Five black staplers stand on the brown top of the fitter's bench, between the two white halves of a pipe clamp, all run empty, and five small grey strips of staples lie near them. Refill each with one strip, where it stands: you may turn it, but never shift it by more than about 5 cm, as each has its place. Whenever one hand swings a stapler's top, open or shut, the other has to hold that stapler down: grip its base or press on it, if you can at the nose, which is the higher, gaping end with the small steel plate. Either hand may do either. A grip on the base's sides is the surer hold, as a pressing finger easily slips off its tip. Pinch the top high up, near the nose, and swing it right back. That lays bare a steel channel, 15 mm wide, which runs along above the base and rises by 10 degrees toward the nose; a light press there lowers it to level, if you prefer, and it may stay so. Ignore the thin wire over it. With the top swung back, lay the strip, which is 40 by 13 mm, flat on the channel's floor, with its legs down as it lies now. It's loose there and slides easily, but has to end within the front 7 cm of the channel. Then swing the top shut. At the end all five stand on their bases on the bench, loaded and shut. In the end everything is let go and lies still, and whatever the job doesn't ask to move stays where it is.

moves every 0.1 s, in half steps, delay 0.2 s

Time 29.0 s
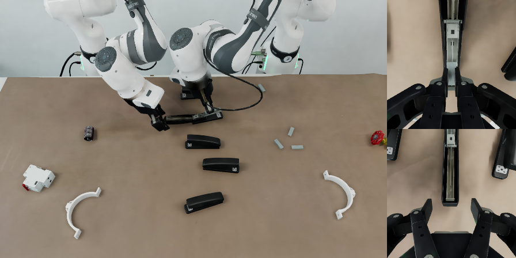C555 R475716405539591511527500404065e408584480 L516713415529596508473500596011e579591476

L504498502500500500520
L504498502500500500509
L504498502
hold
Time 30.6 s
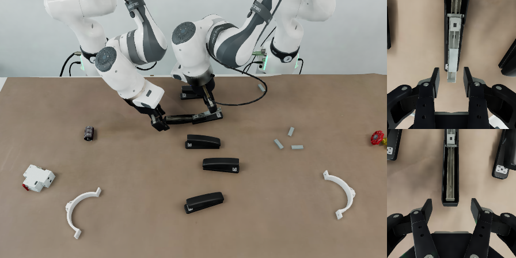C555 R475716405539591511527500404065e408584480 L517707416525597508463502593036e581588482

L534490511477404534500
L535496513480402535505
L534500511484400537500
L531500511488402537500
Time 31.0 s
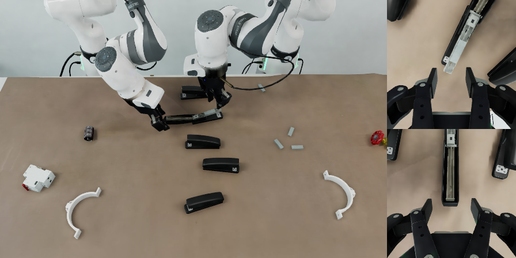C555 R475716405539591511527500404065e408584480 L521704417507600504427502568043e586584494

L530500509492402539500
L530500506497402540500
L530498506500402540500
L532498505507402541506
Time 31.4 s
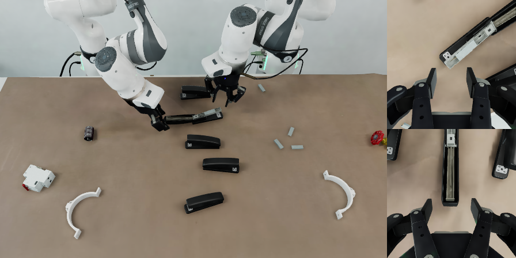C555 R475716405539591511527500404065e408584480 L525705418486599500405487527045e590582505

L529496507510404541506
L524494508516406542508
L520494508521408543500
L518496510527410545500
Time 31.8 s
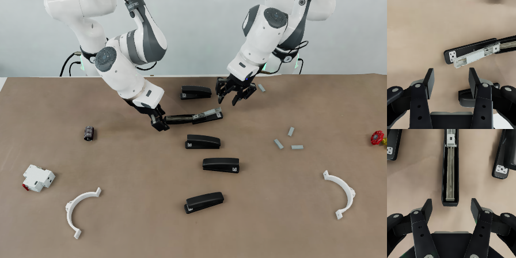C555 R475716405539591511527500404065e408584480 L530706419467594494408466481051e593582512

L515498509531412547500
L513500506533414547500
L510502505538416547500
L507506503543420548505
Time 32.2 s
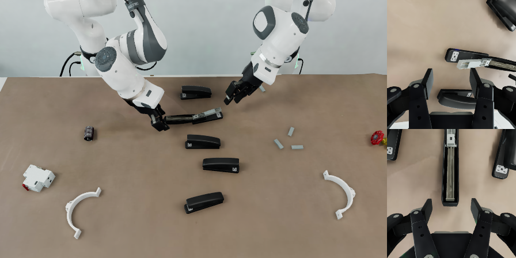C555 R475716405539591511527500404065e408584480 L534707420449585489435453440053e597582515

L504508502547422550505
L495512503552426554500
L490520499555430555500
L483528497557438551500
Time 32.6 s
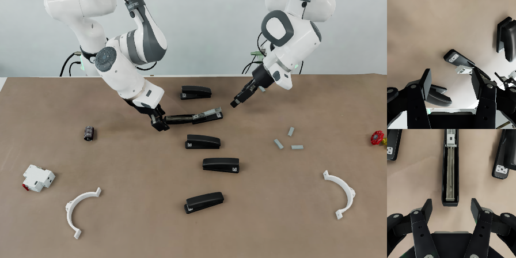C555 R475716405539591511527500404065e408584480 L536708421435573482476457413058e599582513

L480536492558444548500
L477540486553454542500
L475544483548460538500
L471544478539470530500
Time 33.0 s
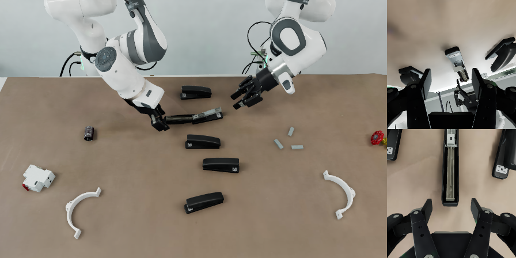C555 R475716405539591511527500404065e408584480 L535711423423560479510479403058e599582508

L467542471533476524500
L469534468523482516500
L471528464515488509500
L478520467510492505500
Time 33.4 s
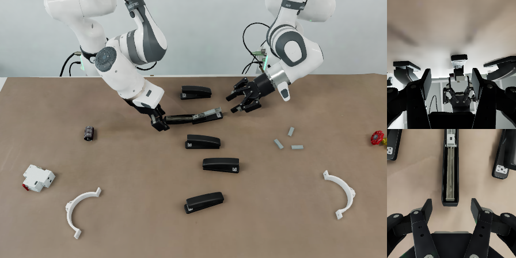C555 R475716405539591511527500404065e408584480 L532716423418553478523495403058e596582499

L481512472508494505500
L484508475507494503500
L486506478507494503500
L486506478507494503500
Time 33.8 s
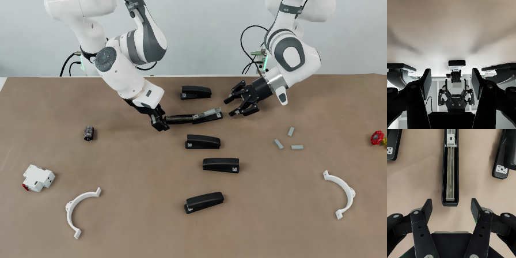C555 R475716405539591511527500404065e408584480 L531718422418553478524498403058e595583495

L487508480507494503500
L486508483507496503500
L488510489
L492508495
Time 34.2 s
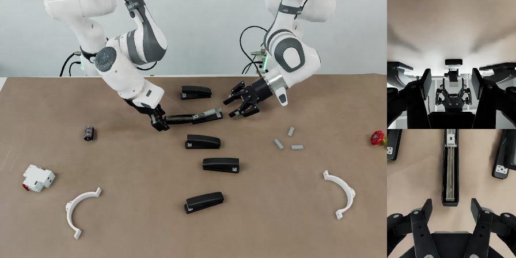C555 R475716405539591511527500404065e408584480 L530718420418553477526499403058e594583494

L494504499
hold
L499496503
L502494503
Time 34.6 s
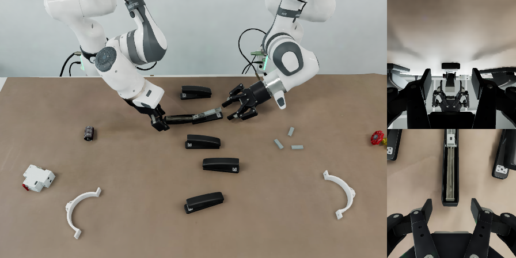C555 R475716405539591511527500404065e408584480 L529719419418553478526501404058e593584491

L502494503
L502494503
L502494503
L502494503
L502494503
L502494503
L502494503
L502494503
L503496505
L503498505
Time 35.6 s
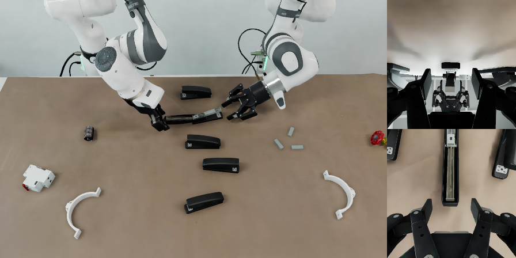C555 R475716405539591511527500404065e408584480 L529719419418552478526501404058e593584491

L503500505
L503502505
hold
hold
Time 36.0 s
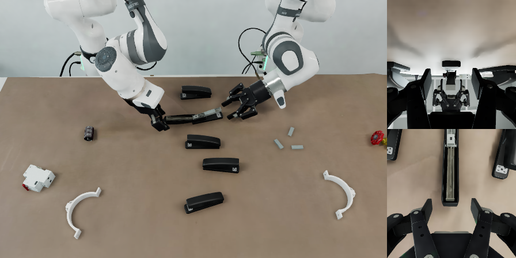C555 R475716405539591511527500404065e408584480 L529719419418552478526501404058e593583491

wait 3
L495500496
R500502500 L490502495
L486502493
R501504502 L480504492
R501504502 L476506489
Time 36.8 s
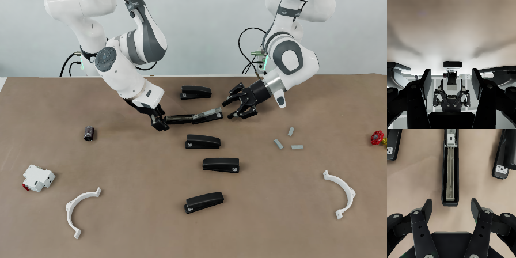C555 R475716405539591511527500404065e408584480 L529719420418552478527501404058e593583492

R502504503 L478506488
R502504503 L476510485
R502506503 L476512482
R501506502 L478516481
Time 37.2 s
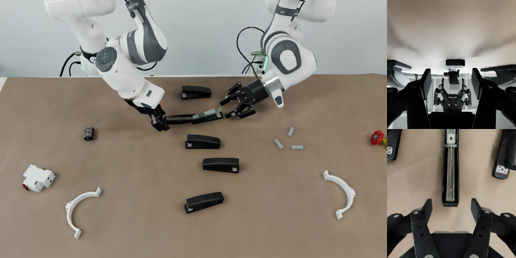C555 R476716405539591511527500404065e408584480 L527718420417551478527501404058e593583492

R501506502 L479520483499500496491
R501504502 L481524482499500496491
R501502502 L484528482499500496488
L486530483
